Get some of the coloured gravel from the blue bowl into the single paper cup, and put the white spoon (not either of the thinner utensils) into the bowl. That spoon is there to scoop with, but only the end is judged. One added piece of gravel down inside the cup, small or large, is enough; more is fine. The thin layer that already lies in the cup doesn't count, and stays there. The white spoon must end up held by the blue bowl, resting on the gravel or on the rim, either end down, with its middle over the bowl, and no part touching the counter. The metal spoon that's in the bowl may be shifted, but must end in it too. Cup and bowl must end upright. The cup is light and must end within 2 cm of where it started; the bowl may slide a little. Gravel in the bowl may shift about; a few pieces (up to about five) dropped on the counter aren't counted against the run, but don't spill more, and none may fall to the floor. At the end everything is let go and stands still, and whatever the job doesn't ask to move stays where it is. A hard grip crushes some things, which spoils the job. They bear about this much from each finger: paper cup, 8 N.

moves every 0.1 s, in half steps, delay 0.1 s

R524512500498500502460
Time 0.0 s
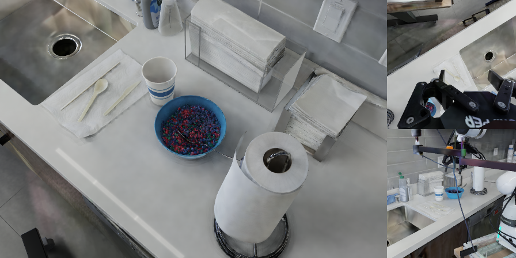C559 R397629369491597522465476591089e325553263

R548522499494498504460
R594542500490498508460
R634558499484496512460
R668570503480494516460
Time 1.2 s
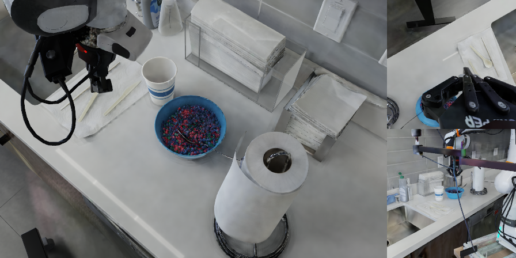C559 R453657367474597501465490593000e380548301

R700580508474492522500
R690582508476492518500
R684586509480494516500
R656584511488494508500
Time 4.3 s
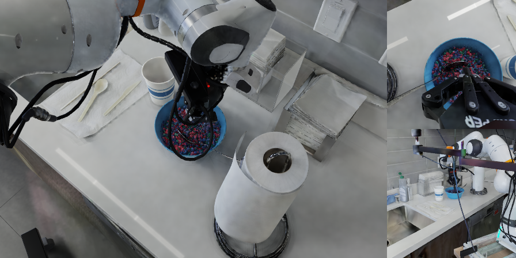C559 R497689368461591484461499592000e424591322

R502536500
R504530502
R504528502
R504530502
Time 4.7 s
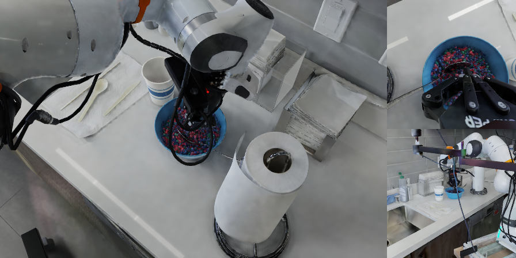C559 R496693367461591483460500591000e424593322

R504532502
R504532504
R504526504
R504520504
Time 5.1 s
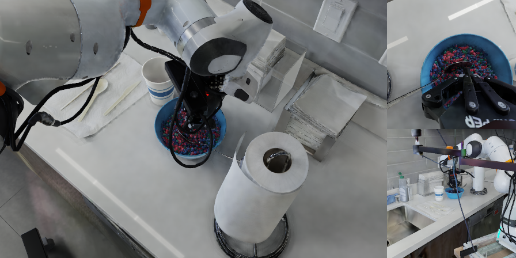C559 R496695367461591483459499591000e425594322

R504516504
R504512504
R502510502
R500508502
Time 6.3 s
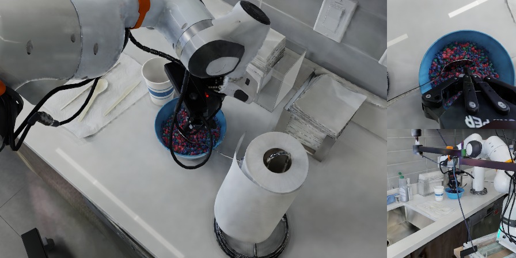C559 R497697368463592484459500591000e424593322

R498506500
R500506500
R502508502
R506508504
R510508504
R512506506
R516506508
R520506510
R522508510
R520506510
R514506506
R514502506
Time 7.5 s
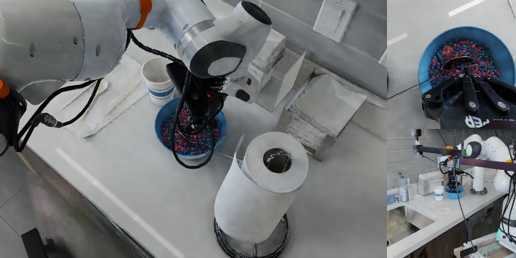C559 R499698368464592484459500591000e425595322

R512500504
R512500504
R514500506
R518490508
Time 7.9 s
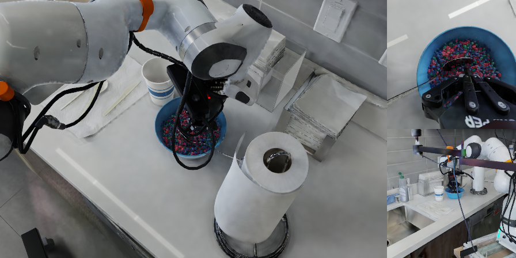C559 R498699368462591483459500591000e426596323

R500500500500500500500
hold
hold
hold
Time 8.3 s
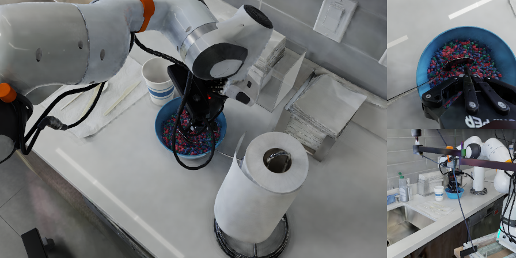C559 R498699368461591483459500591000e426597323

R500500500500500500523
R500500500500500500523
R500500500500500500519
R502502500500500500511
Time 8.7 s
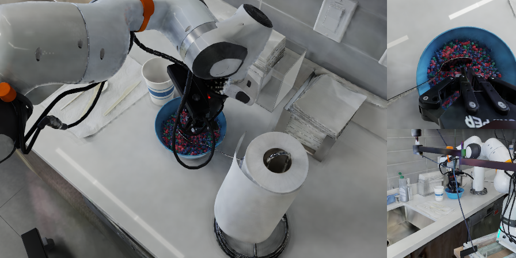C559 R498699368462591482459500591017e426597323

R498500506
R498500506
R498500506
R498500506
R498500506
R498500506
R498500506
R498500506
R504494510506502492500
R510490512510502484500
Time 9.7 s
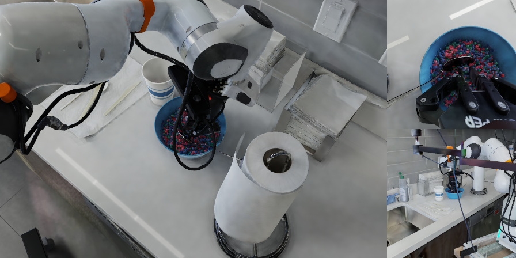C559 R498699367462591482459501591023e426597323

R516490516514502476500
R516492516515502472500
R512492512515502470500
R508494508515500468500
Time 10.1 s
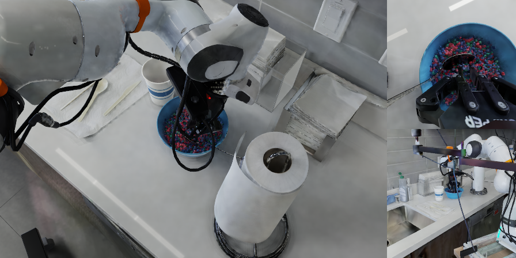C559 R501700369469594486459500591023e424593322

R500492504512500476500
R496492500508500484500
R494492498504502490500
R492492498504502492500
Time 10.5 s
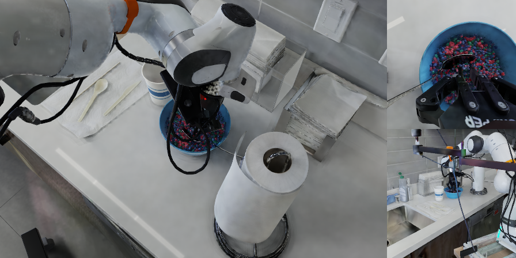C559 R502700370478597490459500591023e421586321

R492492498502502494500
R492492498
R492492498
R492492498
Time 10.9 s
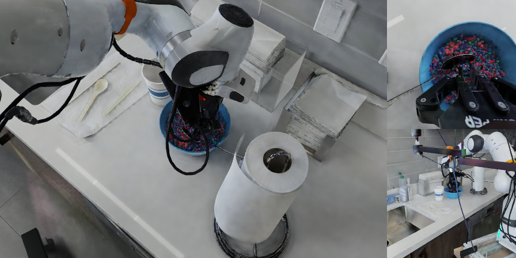C559 R502700370479597491459500591023e421585321

R492492498
R492492498
R492492498
R492492498
R492492498
R492492498502502496477
R492492498502502496477
R492492498502502496481
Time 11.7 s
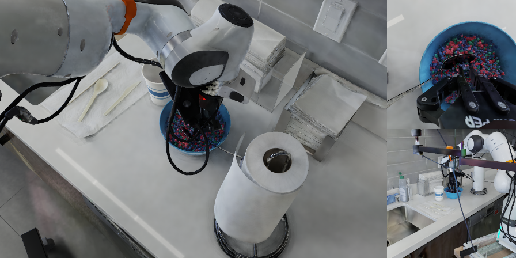C559 R503700370480598491459500591015e421585321

R490492498502502498490
R488492496
R488492496
R490492498
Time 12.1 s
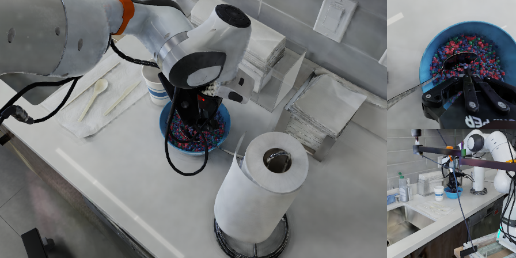C559 R503700370481598492459500591000e420584320

R492492498
R496492500
R498492502
R502494502
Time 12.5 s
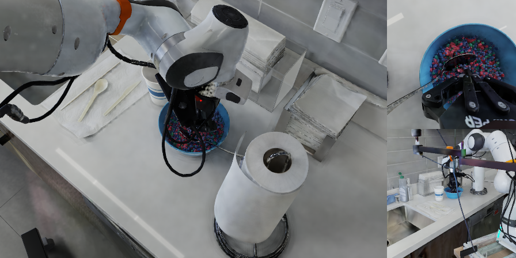C559 R501700369481598492459500591000e420582320

R502494504
R502494504
R502494504
R502494504
R502494504
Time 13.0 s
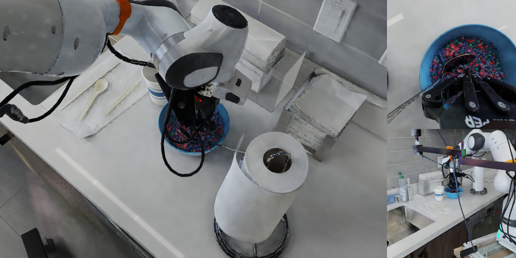C559 R501700369481598492459500591000e419582320

R504494502
R504494502
R502496502
hold
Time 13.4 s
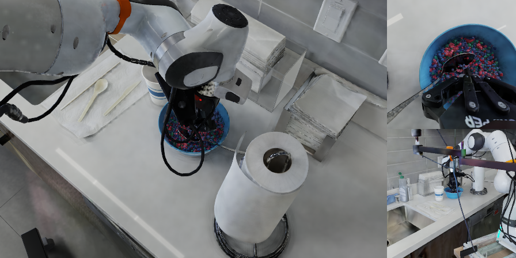C559 R501699369481598492460499592000e419582320

hold
hold
hold
hold
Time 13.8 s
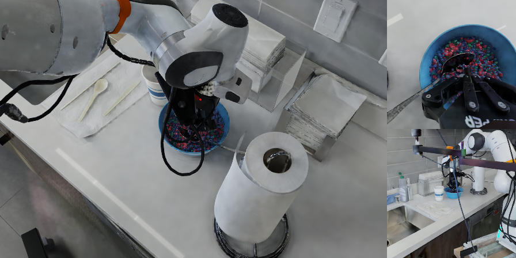C559 R501699369481598492460499592000e419582320

hold
hold
hold
hold
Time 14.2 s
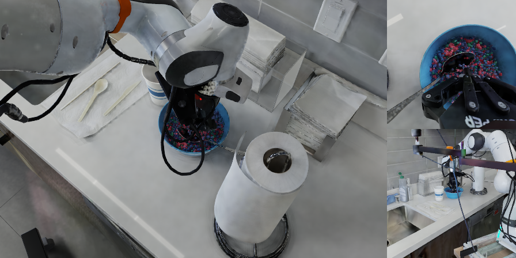C559 R501698369481598492460499592000e419582320

hold
R502502500500498500523
R502502500500498500523
R502502500500498500519
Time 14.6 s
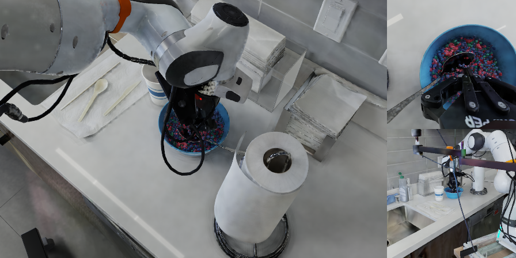C559 R501698369481598492460499592008e419582320

R502504500500498500511
hold
R502504500
R502504500
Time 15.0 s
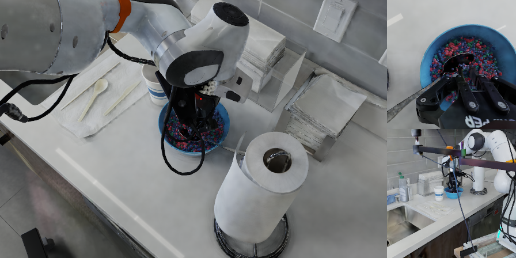C559 R501698369481598492460499592023e419582320

R502504500
hold
hold
hold
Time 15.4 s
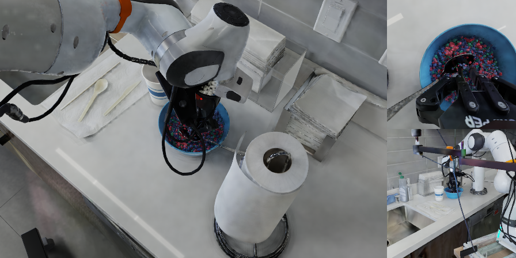C559 R501699370481598492459499591023e420582320

hold
R504498504500502498500
R508498510500504496500
R508498512500504496500
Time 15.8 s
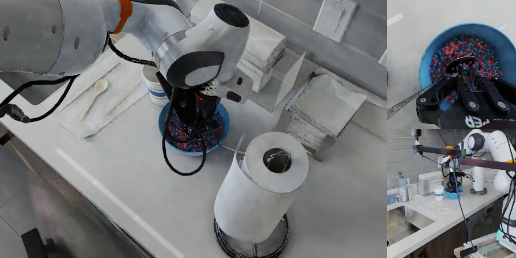C559 R502699370481598492459499591023e420583320

R514498514502504492500
R518500514502504492500
R518500512502506490500
R518502510504506490500
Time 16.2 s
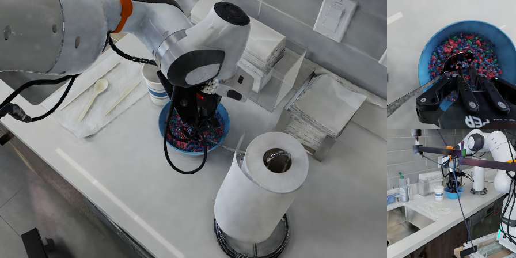C559 R503699371482598493459499591023e420583320

R516504510504506488500
R512504508504506490500
R508502504502506492500
R506502504502506492500
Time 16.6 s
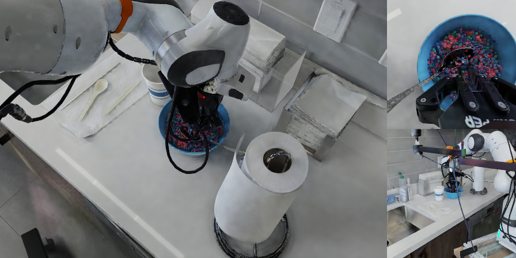C559 R504699372484599494459499591023e420583320

R506502502502506492500
R504502502502506492500
R502502500500504494500
hold
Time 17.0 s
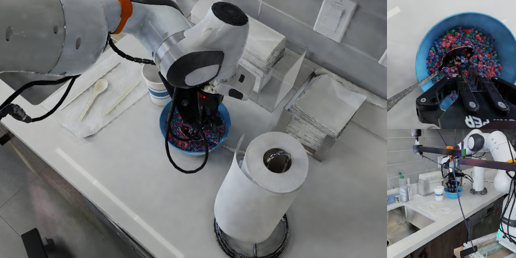C559 R505699372486599495460499592023e420583320

R494494496
R494494496
R494494496
R496494494
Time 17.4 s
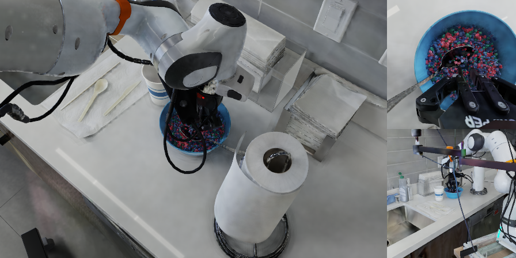C559 R505700373487599495461499592023e419583320

R498494494
R500496496
R502498496
hold
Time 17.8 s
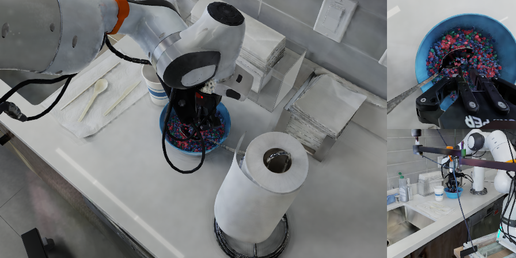C559 R505699372487599495461500592023e419582320

hold
hold
R500500500500500500477
R500500500500500500477
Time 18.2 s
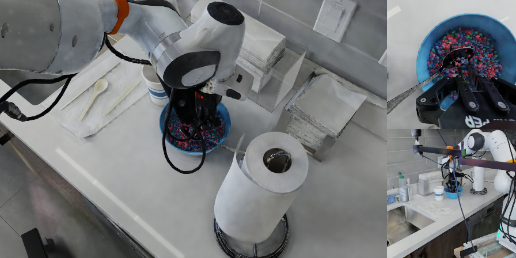C559 R505699372488599495461500592021e419582320

R500500500500500500481
R500500500500500500489
R500500500500500500489
R500500500500500500489
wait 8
R500478502500498500490
R500456502502496500490
R498416502502488496490
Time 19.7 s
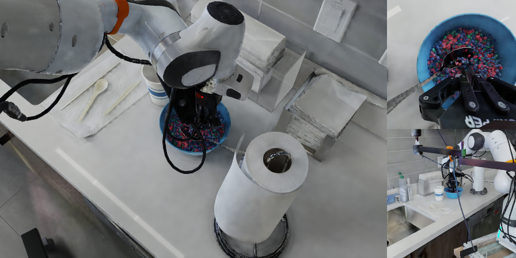C559 R505698372488599495461500592011e418581320

R494382500504480496490
R476352514504470494490
R458336527506464494490
R425362561506460494490
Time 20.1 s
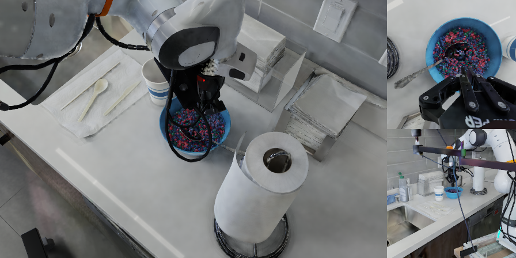C559 R506682374493600496454501589011e414574318

R398394588506460494490
R380448608506458494490
R374486616506458494490
R396538600506468494490
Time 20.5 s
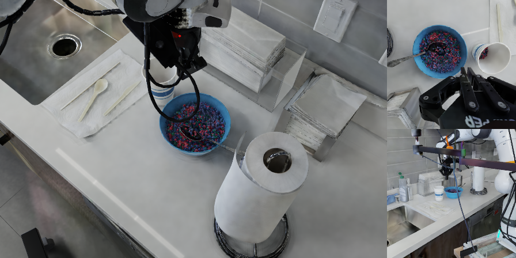C559 R493665388498600498439500579011e404565318

R421574580504478496490
R457594547502488498490
R482600524
R502586514
